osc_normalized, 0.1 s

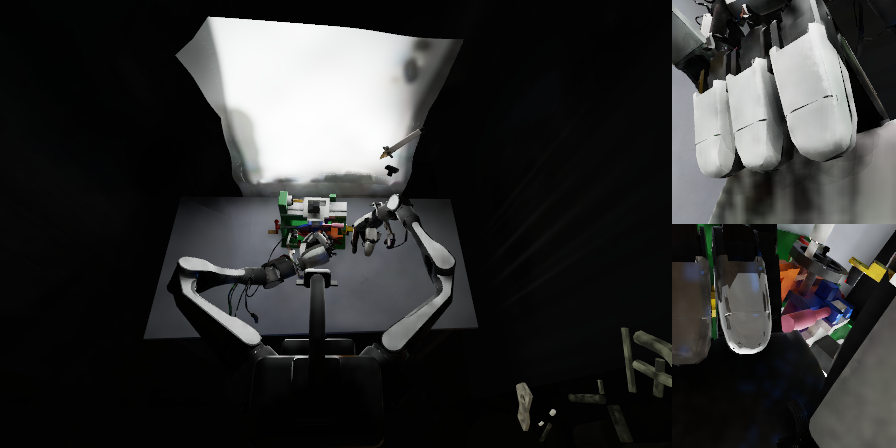R 396 -150 133, -76 61 -21, -50 -34 80, 88, tips 34 133 70, 39 17 79, 26 76 4, 40 74 -8, 53 73 -26. L 444 10 168, 71 -22 -67, -3 -96 28, 18, tips 37 -95 69, 36 -50 71, 20 -73 12, 33 -72 -2, 47 -71 -16. Camera -172 -18 1301, 51 -3 -86, -1 -100 2

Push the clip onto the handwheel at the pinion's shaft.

[0.000, 0.000, 0.000, 0.000, 0.000, 0.000, -0.95, 0.000, 0.000, 0.000, 0.000, 0.000, 0.000, 0.000, 0.000, 0.000, 0.000, 0.000, 0.000, 0.000, 0.000, 0.000, 0.000, -0.001, -0.005, -0.003, -0.001, -0.005, 1.00, 0.000, 0.000, 0.000, 0.000, 0.000, 0.000, 0.000, 0.000, 0.000, 0.000, 0.000, 0.000, 0.000, 0.000, 0.000]
